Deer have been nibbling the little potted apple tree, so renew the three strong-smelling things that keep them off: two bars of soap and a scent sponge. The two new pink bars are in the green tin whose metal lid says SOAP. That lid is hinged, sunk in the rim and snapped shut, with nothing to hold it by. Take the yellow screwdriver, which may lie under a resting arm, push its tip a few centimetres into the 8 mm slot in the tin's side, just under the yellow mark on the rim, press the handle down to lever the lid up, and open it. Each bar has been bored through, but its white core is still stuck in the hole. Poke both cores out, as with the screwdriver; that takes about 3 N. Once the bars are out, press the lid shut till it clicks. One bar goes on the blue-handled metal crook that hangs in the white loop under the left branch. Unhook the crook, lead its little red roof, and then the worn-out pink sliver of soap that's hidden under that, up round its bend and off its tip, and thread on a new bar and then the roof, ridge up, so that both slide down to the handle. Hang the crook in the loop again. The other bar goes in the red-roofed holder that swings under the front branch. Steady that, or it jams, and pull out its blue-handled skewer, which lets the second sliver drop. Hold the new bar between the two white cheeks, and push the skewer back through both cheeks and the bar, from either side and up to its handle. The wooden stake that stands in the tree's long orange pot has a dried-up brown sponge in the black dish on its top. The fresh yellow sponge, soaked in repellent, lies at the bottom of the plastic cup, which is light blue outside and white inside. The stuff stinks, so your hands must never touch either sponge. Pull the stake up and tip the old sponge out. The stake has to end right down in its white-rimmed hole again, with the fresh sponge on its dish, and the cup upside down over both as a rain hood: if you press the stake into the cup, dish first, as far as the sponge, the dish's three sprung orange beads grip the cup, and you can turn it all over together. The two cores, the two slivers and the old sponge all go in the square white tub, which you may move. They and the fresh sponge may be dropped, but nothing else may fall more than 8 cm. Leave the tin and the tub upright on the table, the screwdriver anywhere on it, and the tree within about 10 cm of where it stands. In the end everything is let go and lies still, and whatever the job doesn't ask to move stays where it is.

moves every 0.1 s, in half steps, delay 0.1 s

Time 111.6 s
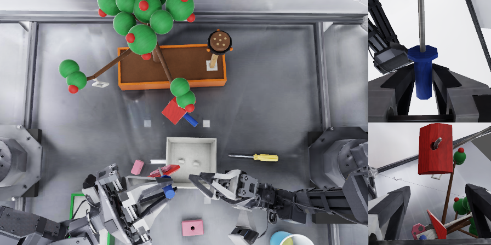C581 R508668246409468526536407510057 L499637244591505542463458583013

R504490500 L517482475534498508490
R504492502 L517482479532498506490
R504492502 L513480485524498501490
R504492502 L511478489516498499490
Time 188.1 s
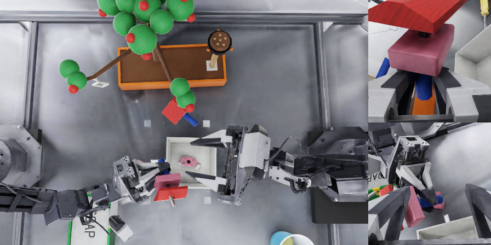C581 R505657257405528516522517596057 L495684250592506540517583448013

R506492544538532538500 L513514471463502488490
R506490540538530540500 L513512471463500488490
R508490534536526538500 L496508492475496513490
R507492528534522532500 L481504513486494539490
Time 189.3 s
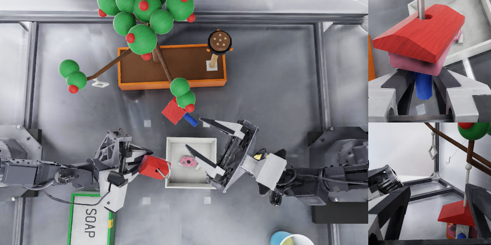C581 R507653269414480547549497587057 L483685258576562517482546413013

R500506500 L460492538461518484490
R500508500 L458494536465518476490
R500504500 L462490538466508464490
L462484544470500453490
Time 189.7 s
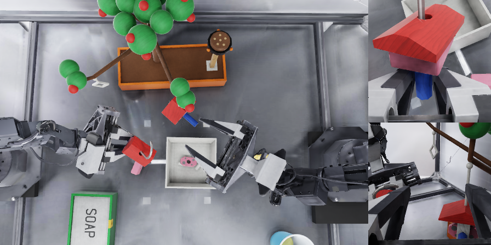C581 R507653269414480547548496587057 L476684265582557495474529408013

L462486542477490449490
L464490544483484447490
L462490546493476446490
L461488552503470448490
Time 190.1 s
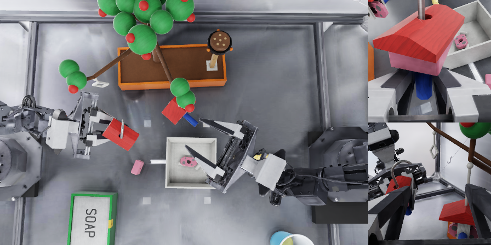C581 R506654269414480547548496588057 L468682273596529495487527405013

L469488558504476466490
L479488565501482480490
L487494553500490492490
L494494538502496494490
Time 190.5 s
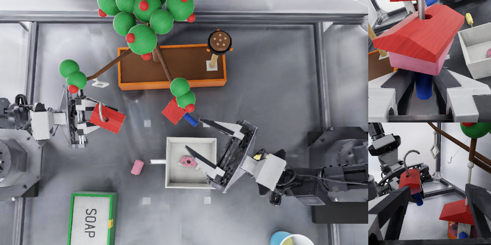C581 R506654269414480546548496588057 L463680283599511508504530405013

L499494522
L501496512
L502498508
L502498506
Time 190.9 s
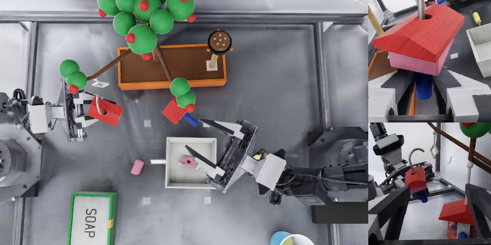C581 R506654269414480546548496588057 L462680286599510509505531405013

L502498506
L502496506
L502496506
L502496506
L502496506
L502496506
L502500506
L500500506
L500498504
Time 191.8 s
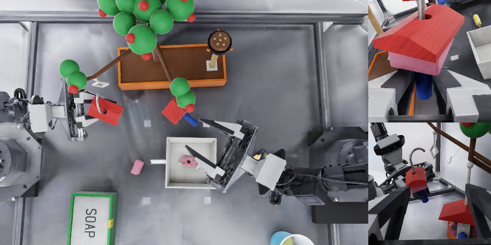C581 R506654269414480546548496588057 L463679286599509508505531405013

hold
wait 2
L501502514500500502490
L503506528500500504490
L500508538
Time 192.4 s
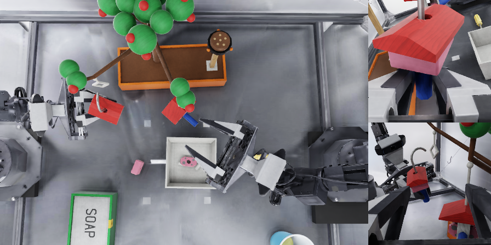C581 R506654269414480546548496588057 L463679286599509508505531405013

L498508536
L497508522
L499508516
L501506514
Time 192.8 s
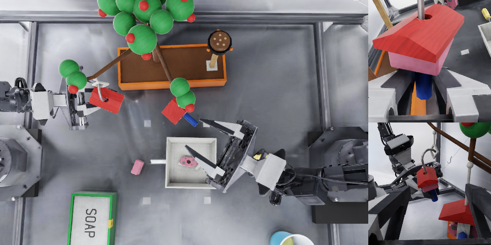C581 R507654269414480546548496588057 L463680293599510509506531405013

L499506518
L499504514
L498508508
L500512504
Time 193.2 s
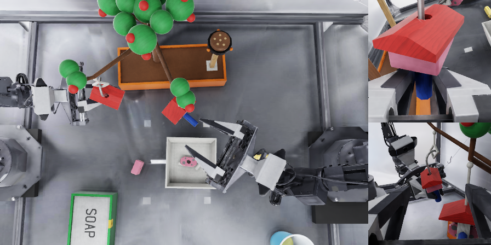C581 R507654269414480546548496588057 L463681295599511509505531405013

L500514504
L498510502
L498506502
hold
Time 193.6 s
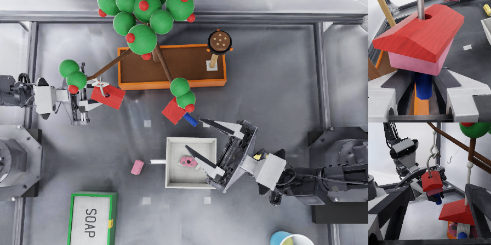C581 R507654269414480546548496588057 L463683296599511509505530405013

hold
hold
hold
R500502500500500500480 L500500500500500500527
R500500500500500500480 L500500500500500500527
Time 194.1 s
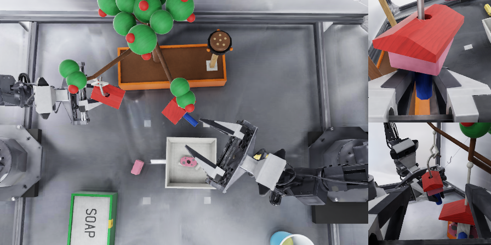C581 R507654269414480546548496588057 L462683296599510509505530405013

R500500500500500500489 L500500500500500500520
hold
hold
hold
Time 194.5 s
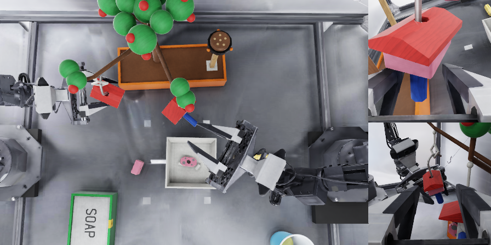C581 R506654269414480546548496588038 L462683296599510509505530405039

hold
L490500499
L480498497
L460496496
L443494491
L427480486504498500500
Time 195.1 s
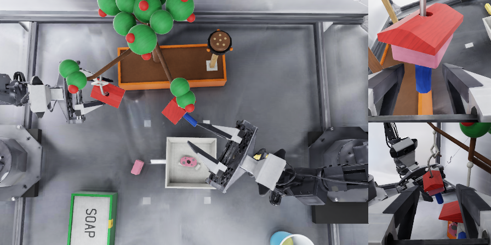C581 R506654269414480546548496588038 L460683297599510509505531405039

L419470480506496498500
L430440471522488493500
L448414465535480488500
L473408451535480478500
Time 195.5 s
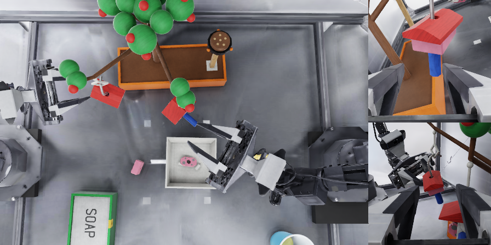C581 R506654269414480546548496588038 L446674295599505516512541410039

L489414448527482471500
L517452447499492472500
L539484446477502475500
L551506447467506482500
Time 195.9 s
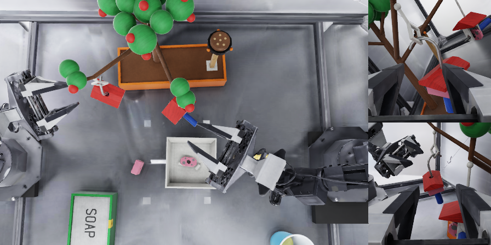C581 R506654269414480546548496588038 L445660287596486525528549417039

L554516451467506488500
L552518455470504492500
L552518455474502495500
L552514455478498497500
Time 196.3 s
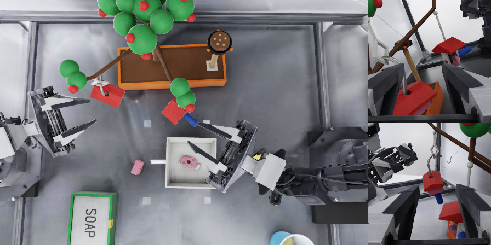C581 R506654269414480546548496588038 L455661279595482524528531409039

L556512455480496497500
L558512459482490499500
L558514461482486501500
R508520504493508486500 L558522467482480503500
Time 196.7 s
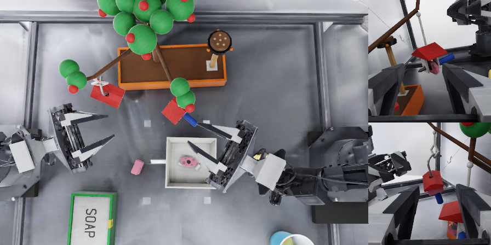C581 R506654269414480546548496588038 L465663271594483529532519407039

R514540507487516475500 L559530473482472505500
R518550505478520467500 L559540481482464507500
R518548501474520467500 L559546487480456507500
R516544501468518470500 L556552493478452505500
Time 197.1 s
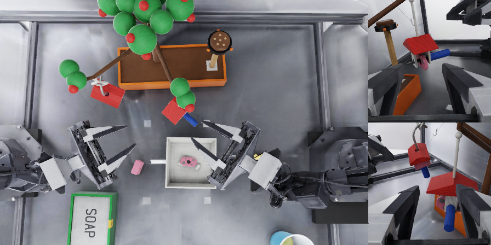C581 R509663271417498556556494582038 L475668268587489548549511414039

R514542501467516472500 L554552495476448503500
R512534501467514476500 L553538509480460501500
R510528499469512482500 L551524519486472499500
R504514496475508489500 L541514524490484499500
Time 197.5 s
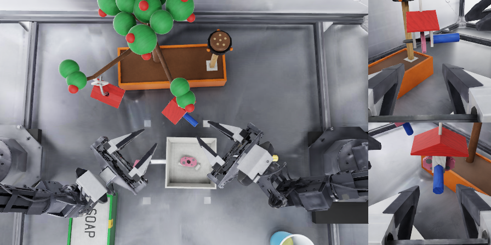C581 R513672273426525563564497576038 L485676269570498571571502430039

R500506496484506493500 L529508523494490498500
R496496496490502499500 L518502509
R494488496 L510498499
R492484496 L506496496
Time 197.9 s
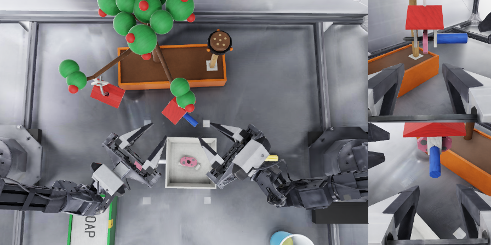C581 R515676272431535563567499574038 L489678273565500576576499435039

R492484496 L504496496
R492482496 L506496496
R492482496 L506496496
R492482496 L506496496
R492482496 L504496494
R492482496 L504496496
R494488498 L504494496
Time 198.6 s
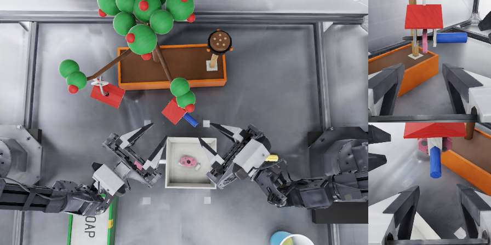C581 R514675272430535563567501574038 L489678273565501576576499435039

R496494498 L504496496
R496496498 L504496496
R496496498 L504494496
R498496500 L504494496
L504494496
R498496500 L504494496
L504494496
R498496500 L504496496
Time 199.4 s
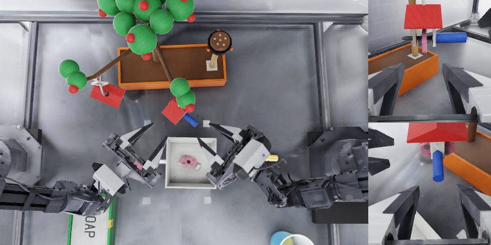C581 R514674272430535562567501575038 L489678273565501576576499435039

L502496498
L502496498
L500496498
L500496498
L500496498
L500496498
L500496498
L500496498
L500496498
L500496498
R489506511 L513494517
R479512519 L524494533
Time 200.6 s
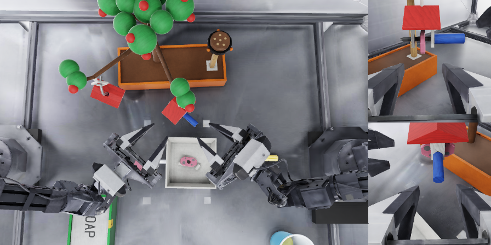C581 R513674272429534562566501575037 L490678272566500575575499434039

R481516519 L522496535
R481520517 L520498533
R479520517 L519500525
R479520517 L519502525
